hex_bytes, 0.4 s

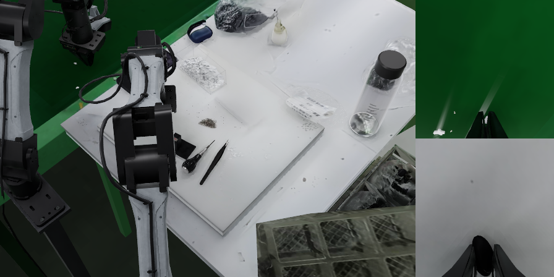R -123 945 713, -1 98 19, 100 0 6, 16. L -319 982 926, 0 100 -1, 93 0 -37, 5. Camera 960, 0 82 57, 100 0 0

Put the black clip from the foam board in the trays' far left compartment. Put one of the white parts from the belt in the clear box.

82B7FD72F8007FA800E047F57FF7648017F77FBFFF
